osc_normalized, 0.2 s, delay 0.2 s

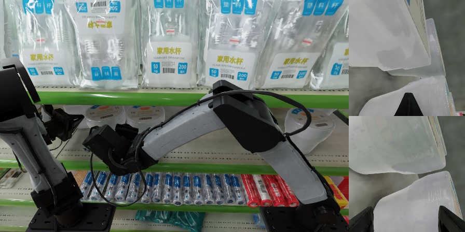R 224 212 101, 93 24 -28, 35 -32 88, 62. L 314 400 106, 91 -35 -22, 8 -37 93, 0. Camera -251 32 512, 82 2 -57, 2 -100 0

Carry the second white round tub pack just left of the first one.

[0.028, 0.025, -0.005, 0.015, -0.010, -0.005, -0.27, 0.021, -0.003, 0.000, 0.001, -0.008, -0.002, 1.00]
